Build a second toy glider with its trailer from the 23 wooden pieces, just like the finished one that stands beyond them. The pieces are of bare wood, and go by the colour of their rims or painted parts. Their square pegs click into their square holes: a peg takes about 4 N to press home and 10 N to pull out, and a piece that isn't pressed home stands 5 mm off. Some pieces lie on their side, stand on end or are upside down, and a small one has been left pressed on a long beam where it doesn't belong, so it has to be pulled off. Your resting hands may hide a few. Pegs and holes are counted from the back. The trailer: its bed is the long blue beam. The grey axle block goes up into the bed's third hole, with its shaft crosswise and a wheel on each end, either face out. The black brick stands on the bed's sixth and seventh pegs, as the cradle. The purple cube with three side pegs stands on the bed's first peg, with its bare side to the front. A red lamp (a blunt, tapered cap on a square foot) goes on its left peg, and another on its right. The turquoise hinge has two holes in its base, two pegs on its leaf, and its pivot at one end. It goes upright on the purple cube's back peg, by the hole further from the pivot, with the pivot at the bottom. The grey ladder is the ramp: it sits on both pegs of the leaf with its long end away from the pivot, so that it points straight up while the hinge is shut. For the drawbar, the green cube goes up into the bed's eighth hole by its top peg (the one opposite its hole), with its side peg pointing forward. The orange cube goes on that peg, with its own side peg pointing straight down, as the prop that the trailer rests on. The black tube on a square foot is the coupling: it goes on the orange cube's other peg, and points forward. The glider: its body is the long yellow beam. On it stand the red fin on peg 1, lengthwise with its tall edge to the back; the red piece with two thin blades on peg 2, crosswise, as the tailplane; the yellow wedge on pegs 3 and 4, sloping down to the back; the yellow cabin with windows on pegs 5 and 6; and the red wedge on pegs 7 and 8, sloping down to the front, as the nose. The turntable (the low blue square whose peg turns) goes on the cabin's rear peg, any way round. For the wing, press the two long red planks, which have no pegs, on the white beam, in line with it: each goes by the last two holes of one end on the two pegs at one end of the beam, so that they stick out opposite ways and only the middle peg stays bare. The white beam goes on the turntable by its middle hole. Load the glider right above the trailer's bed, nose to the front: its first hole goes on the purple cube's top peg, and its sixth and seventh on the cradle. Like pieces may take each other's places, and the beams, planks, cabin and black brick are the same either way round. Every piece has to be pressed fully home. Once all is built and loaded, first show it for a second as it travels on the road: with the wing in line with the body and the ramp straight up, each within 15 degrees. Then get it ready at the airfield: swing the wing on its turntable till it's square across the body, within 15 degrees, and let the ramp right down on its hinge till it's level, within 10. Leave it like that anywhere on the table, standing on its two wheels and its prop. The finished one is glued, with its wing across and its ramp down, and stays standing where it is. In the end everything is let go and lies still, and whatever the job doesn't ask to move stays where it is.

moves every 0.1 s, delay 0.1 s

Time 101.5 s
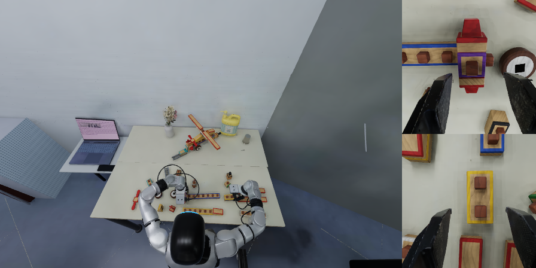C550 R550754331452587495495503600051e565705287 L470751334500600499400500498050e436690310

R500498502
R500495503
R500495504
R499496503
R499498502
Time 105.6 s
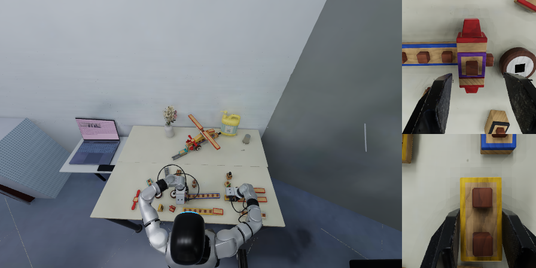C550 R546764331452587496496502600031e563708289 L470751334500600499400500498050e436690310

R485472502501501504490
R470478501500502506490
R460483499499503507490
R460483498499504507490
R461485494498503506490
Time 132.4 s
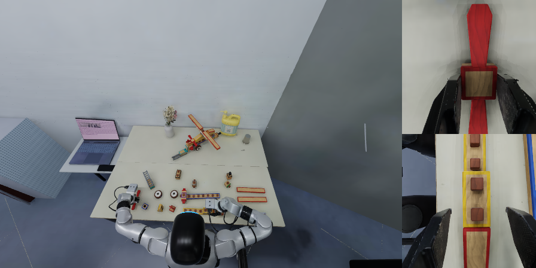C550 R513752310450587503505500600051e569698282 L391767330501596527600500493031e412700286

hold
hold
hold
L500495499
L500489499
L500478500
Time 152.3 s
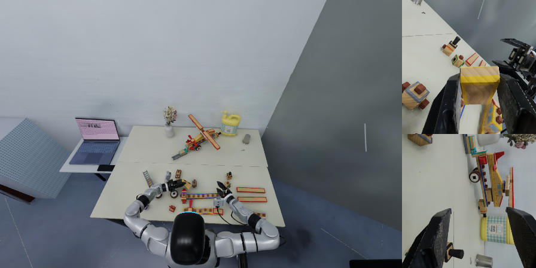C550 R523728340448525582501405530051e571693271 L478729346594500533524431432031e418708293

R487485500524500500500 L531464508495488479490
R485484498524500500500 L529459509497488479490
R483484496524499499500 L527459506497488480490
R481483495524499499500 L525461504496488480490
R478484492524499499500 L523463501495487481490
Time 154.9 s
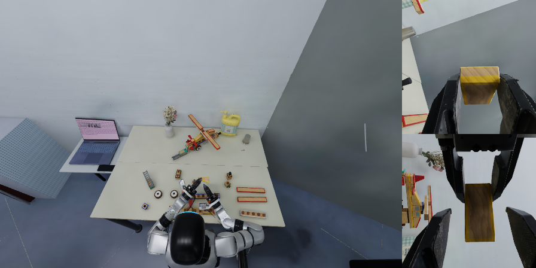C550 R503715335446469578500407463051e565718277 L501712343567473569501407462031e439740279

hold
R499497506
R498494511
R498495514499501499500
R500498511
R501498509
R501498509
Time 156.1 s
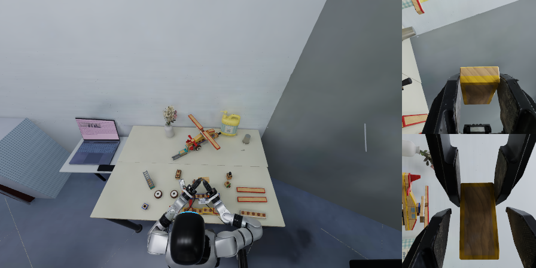C550 R502712342446469578499407463051e564717281 L501712343567473569501407462031e439740279

R501498506
R502499504
R502500503499501500460
R502499503500501500460
R502500502500500500462
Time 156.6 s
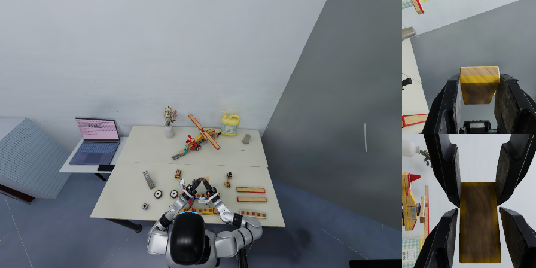C550 R502712343446470579499407464031e563717281 L501712343567473569501407462031e439740279

R502499502500500500469
R502499502500501500469
R502499502500501500469
R501499502
R501499501
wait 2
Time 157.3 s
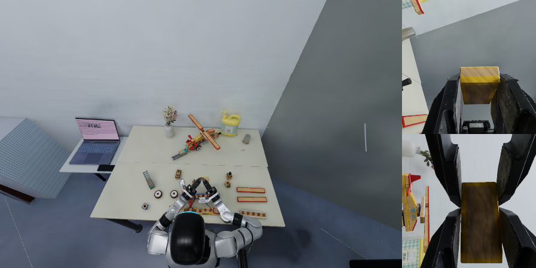C550 R502712343445470578499407464031e564717282 L501711343567472569501407462031e439740279

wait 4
L500500499500500500521
L500500499500500500521
L500500499500500500518
R496502497
R496502497
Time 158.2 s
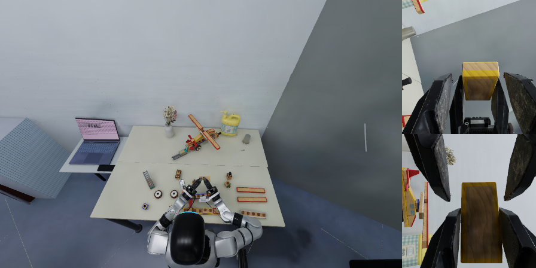C550 R503711344447470579499407464031e564717282 L501712343567473569501407462050e439740279

R498502498
hold
L495502495
L490505490
L486505485
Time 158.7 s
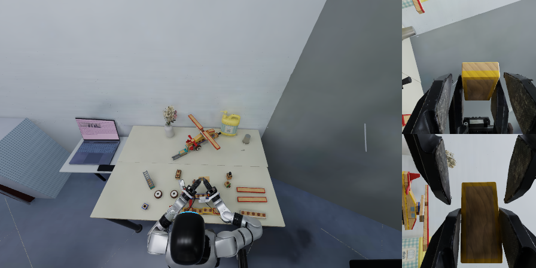C550 R502712343446470579499407464031e564717282 L500713342567473570501407463050e438740277

L484504482
R505500509494504503490 L476501488501494499500
R509499518487509505490 L469498495501488499500e500503473
R513499523483512507490 L464494500502484499500e504504474
R514499523482512507490 L462495502502482500500
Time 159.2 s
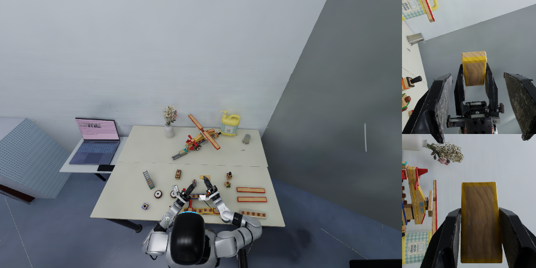C550 R505712347454478586501403475031e563718283 L488715338558473577504407464050e434740266

R514505520481511507490 L464496501502482501500
R512507518481510507490 L462497502501481500500
R510511514480509507490 L462497501501482501500
R508513512480508507490 L462498501501482501500
R506515508479507507490 L475498501501488500500
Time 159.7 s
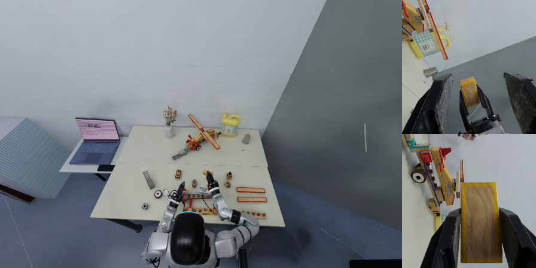C550 R510717354468501595510401504031e560719286 L472714339536473589514407466050e435740258

R504516505479506507490 L488499500501494500500
R502517501479504506490 L497500500
R500519499479503506490
R497519496479502506490
R494520493478502506490
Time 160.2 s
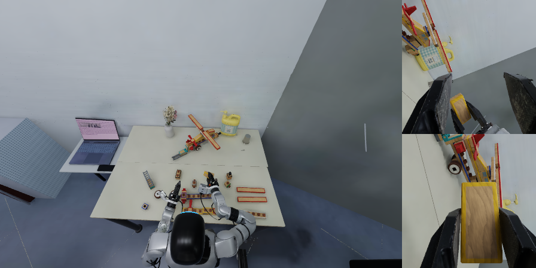C550 R510726355472529592520408535031e557720289 L469714339531472591515407466050e436740257

R493520489478501505490
R492521487478500505490
R491520483478498504490
R489519481478497504490
R488518478478497504490
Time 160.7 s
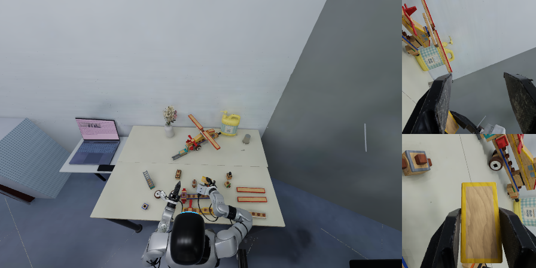C550 R506736348468555577526427563031e554721292 L469714339531472591516407466050e436740256

R486518476478496504490e489505505
R486517473478495504490
R487514472479495503490
R489512470479495502490
R487512466478493503490
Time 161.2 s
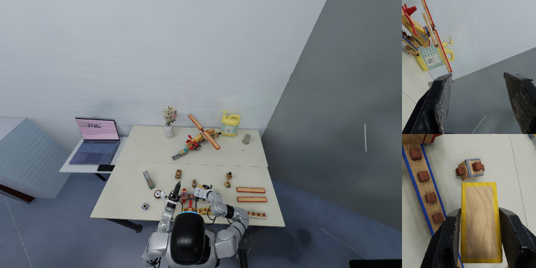C550 R500744337459575553524453585031e551722294 L469714339531472591516407466050e436740256

R487511464479492502490
R487510463479492502490
R489509461479491501490
R491507463480491501490
R494503473486493501490
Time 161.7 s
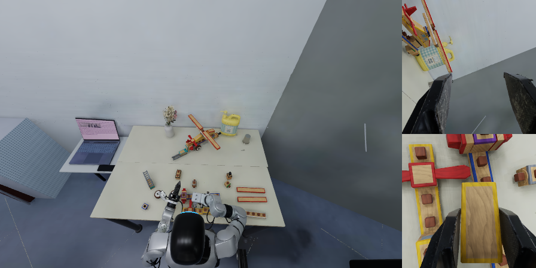C550 R495748321452585522514483597031e549722296 L469714339531472591516407466050e436740256

R495502477488495500490
R496502479490495499490
R496502480491496499490
R497502482492497499490
R497502484492497499490
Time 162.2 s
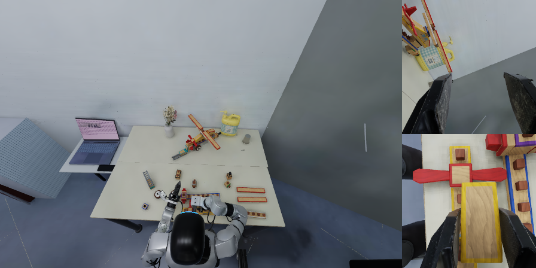C550 R493749314450586508507495600031e549720297 L469714339531472591516407466050e436740256

R498501488493498500490
R499503494496499500490
R499505497
R499508499
R499510499e508493499
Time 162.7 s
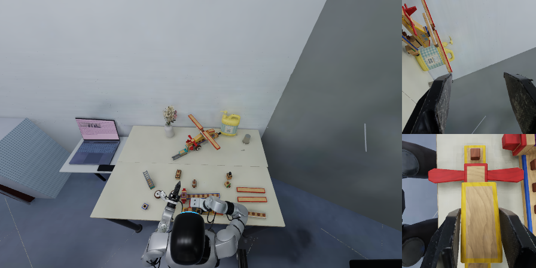C550 R493751311450587502505501600031e550718298 L469714339531472591516407466050e436740256

R499507500e508490501
R499503496
R496500495
R498500498
hold
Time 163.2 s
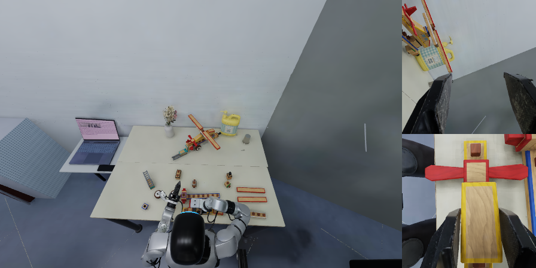C550 R493753311450587503506500600031e552716298 L469714339531472591516407466050e436740256

hold
hold
hold
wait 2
R499503500
R498505500
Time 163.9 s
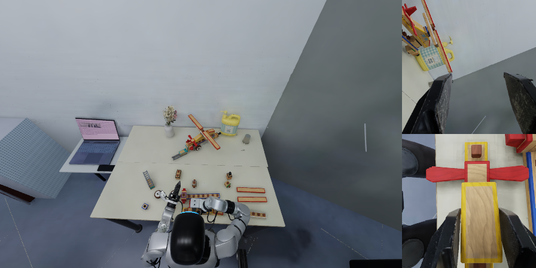C550 R492753311450587501505502600031e552716298 L469714339531472591516407466050e436740256

R498506501
R499507501
R501508502e505495500
R501508501e505494500
R501508500
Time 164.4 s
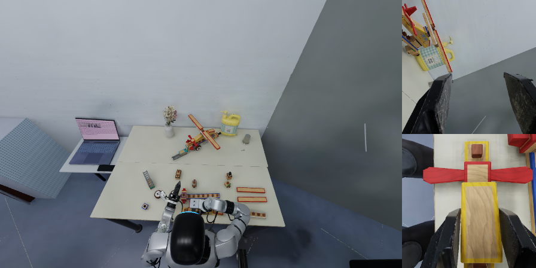C550 R492755312451587502505500600031e552716298 L469714339531472591516407466050e436740256

R499508498
R501508500
R503508501
R504508501
R504506501
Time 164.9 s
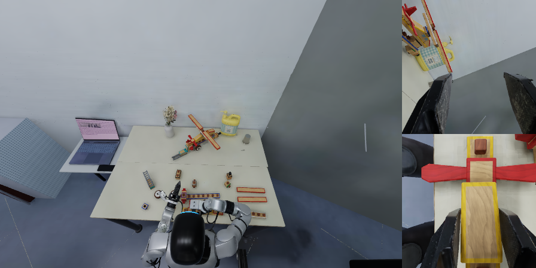C550 R492758311450587501505501600031e553715297 L469714339531472591516407466050e436740256

R502503500
R502503500
R502503500
R502503500
R502503500
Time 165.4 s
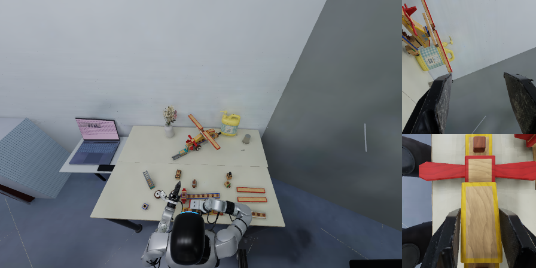C550 R492758311449586501505501600031e554715297 L469714339531472591516407466050e436740256

R502503500
R502502500
R501500499
R500497499
R500494499500500500490
R500493500
R500497501
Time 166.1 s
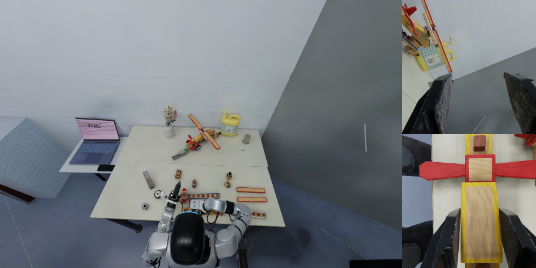C550 R492758311450587502505501600031e553715297 L469714339531472591516407466050e436740256

R501502502
R502506503500501500490
R502506502
R502504501
R501502501
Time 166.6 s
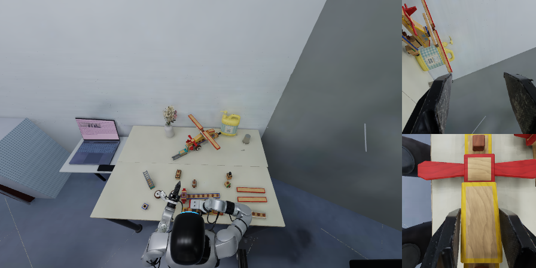C550 R492759311449586501505502600031e554715297 L469714339531472591516407466050e436740256

R502502501
R502502500
R502502500
R502502500
R502502500
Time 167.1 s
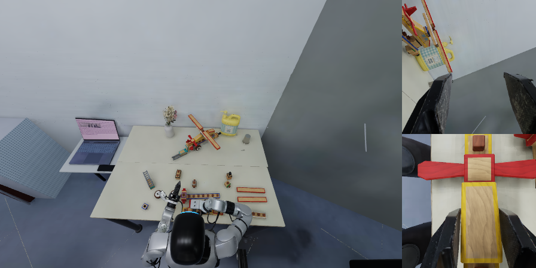C550 R492759311449586501505502600031e554715297 L469714339531472591516407466050e436740256

R502502500
R501502500
R501502500
R502503500
R502504500
R501504500
R502505500
R502506500
R502507499
R503507499
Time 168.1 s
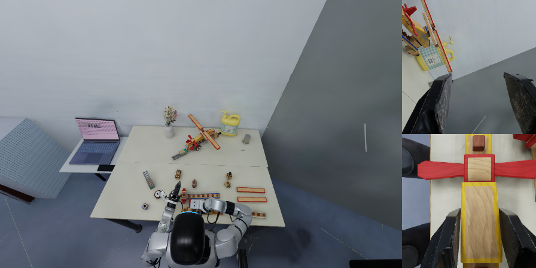C550 R491759311448586502504501600031e554715296 L469714339531472591516407466050e436740256

R503508499
R505510498498502497490
R507512496497502496490
R500500500500500500490
R500500500
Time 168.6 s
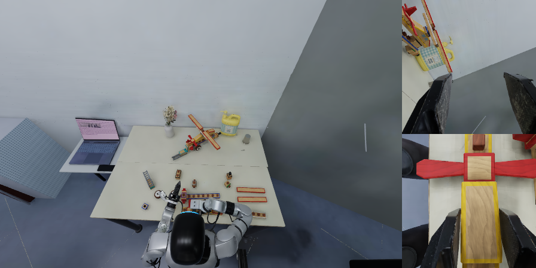C550 R491759312448585502504500600031e554715296 L469714339531472591516407466050e436740256

hold
R501502499
R501499499
R501496499
R501493499
R501497500499501498490
R500501501500501497490
R500504502500501497490
R501502502
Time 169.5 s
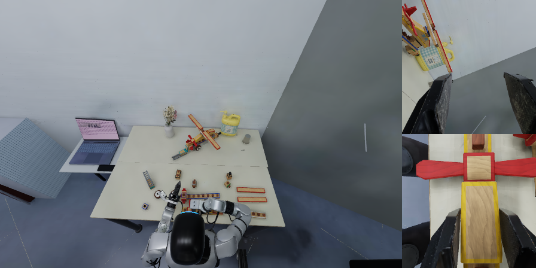C550 R492759312450587502505501600031e553716297 L469714339531472591516407466050e436740256

R502502501
R502502500
R502502500
R502502500
R502502501
R502502501
R502502500
R502503500500501498490
R503504500500501497490
R503504500500501497490
R503505500
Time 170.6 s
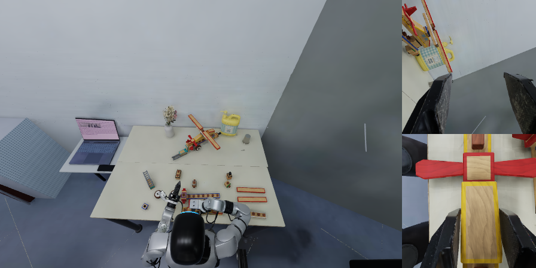C550 R491759312451587502505500600031e552716298 L469714339531472591516407466050e436740256

R503506500
R503507500
R503507500
R503507500
R503507499
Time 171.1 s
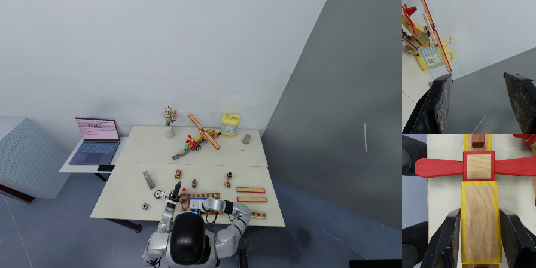C550 R491760312451587502505500600031e552715298 L469714339531472591516407466050e436740256

R503508500e501497501
R500500500500500500490
R500500500
hold
hold
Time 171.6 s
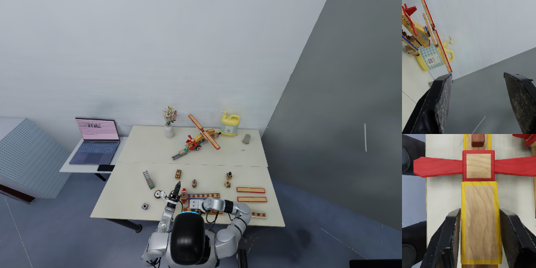C550 R491760312451587502504500600031e552714298 L469714339531472591516407466050e436740256

hold
R501497500
R501494500
R501493500
R500496502501500498490
R500501503501500495490
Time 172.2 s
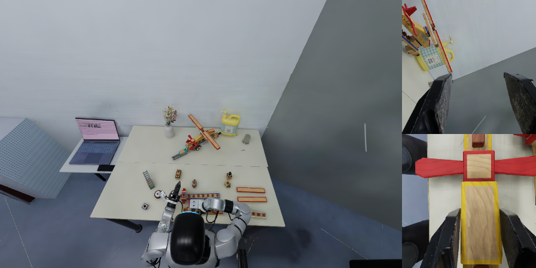C550 R492759312453588502505501600031e552714299 L469714339531472591516407466050e436740256

R499502502500500496490
R501501501
R502501500
R502501500
R502501500
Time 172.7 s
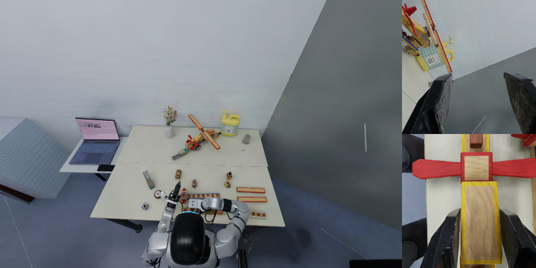C550 R491759312455589502505500600031e550714300 L469714339531472591516407466050e436740256

R502501500
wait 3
R498499500
R498498500
R498499500
R498499500
R498499501
hold
hold
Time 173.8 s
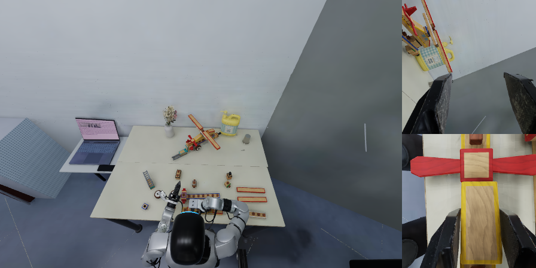C550 R492760312456590502505501600031e550714300 L469714339531472591516407466050e436740256

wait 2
R500500500
R501502499501500499490
R501502499
R501503499
R502504499
R502505498
R501505499
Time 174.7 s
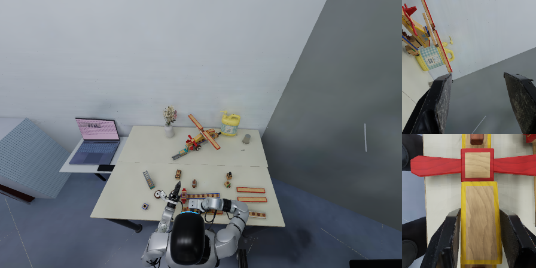C550 R492760312456590502505500600031e550714300 L469714339531472591516407466050e436740256

R502505500e503496501
R504507498499501499490e503495500
R506510497498501498490
R507511496498502497490
R500500500500500500490
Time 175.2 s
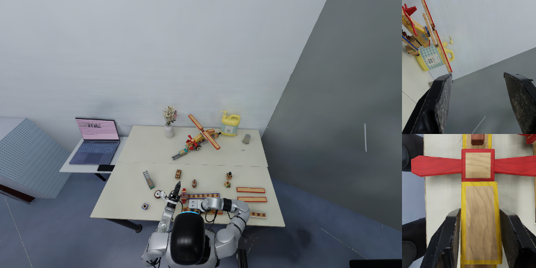C550 R491760312455589502504500600031e551712301 L469714339531472591516407466050e436740256

R500500500
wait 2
R501499499
R501496499
R501498499500501499490
R501500497499501498490
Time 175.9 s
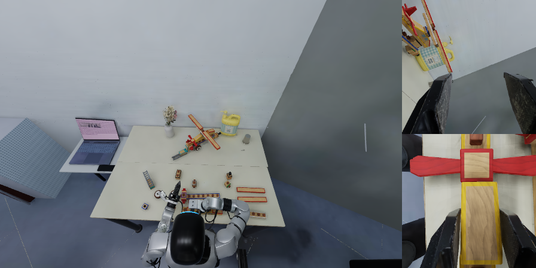C550 R491760312455589502505500600031e551712301 L469714339531472591516407466050e436740256

R501501498
R501500498
hold
hold
hold
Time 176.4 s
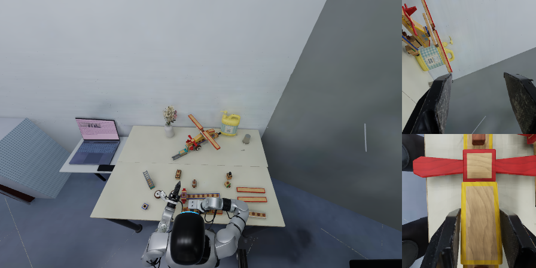C550 R491760312456590502505500600031e550713301 L469714339531472591516407466050e436740256

hold
R501502500
R500503499
R500504499
R500505499
R500504500
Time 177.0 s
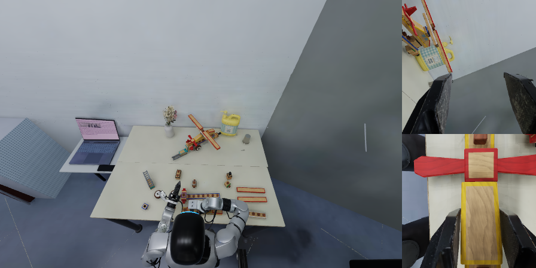C550 R491760311456590502505501600031e550713301 L469714339531472591516407466050e436740256

R501505500
R502506499
R502507499e500496501
R500500500500500500490
R500500500
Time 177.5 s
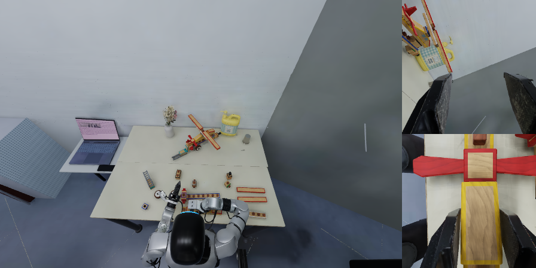C550 R491761312456590503505499600031e550712301 L469714339531472591516407466050e436740256

R499498500
hold
hold
Re500504498
R501503499
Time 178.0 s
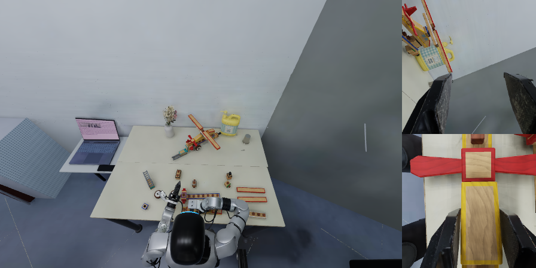C550 R491760312456590502505500600031e550712301 L469714339531472591516407466050e436740256

R503507499500500499490
R505509498500500498490e502499499
R505508498e501498500
R505508497
R505509498498501497490
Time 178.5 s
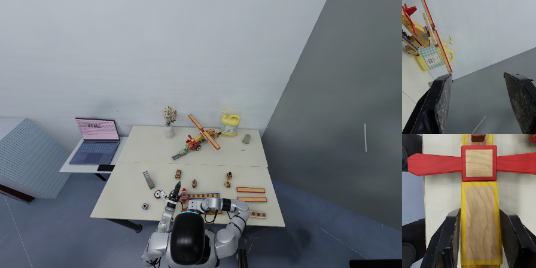C550 R491762312456590502504499600031e550712301 L469714339531472591516407466050e436740256

R508511496497501496490
R510513494496502495490
R511512494497501495490
R511514493497501495490
R511514493497501495490
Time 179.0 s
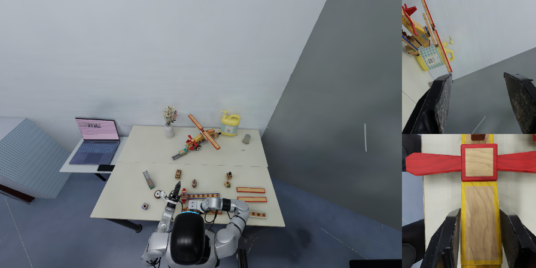C550 R491763312456590502505500600031e551712301 L469714339531472591516407466050e436740256

R511514494497502495490
R511516493497501495490
R500500500500500500490
hold
hold
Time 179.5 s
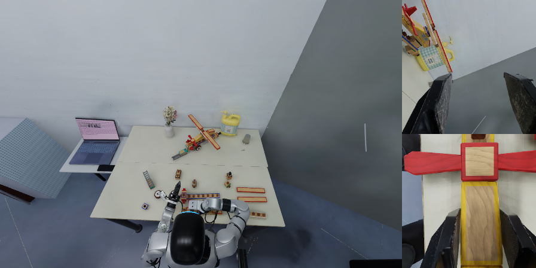C550 R491763312456590502504500600031e551712301 L469714339531472591516407466050e436740256

R502502499
R502502499
R502502500500501499521
R502502500500500499521
R502502499499500500518
